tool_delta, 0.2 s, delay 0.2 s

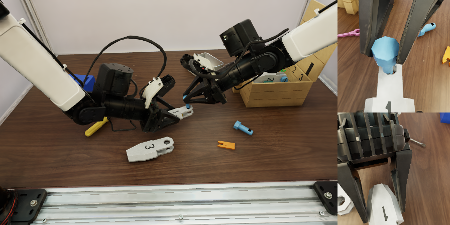R 42 349 457, -84 54 1, -1 -5 100, 17. L -4 397 442, 87 43 26, 28 0 -96, 43. Camera 454, -2 66 75, 100 3 0

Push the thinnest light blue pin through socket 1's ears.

R480496507502501502483 L501501500499501500457
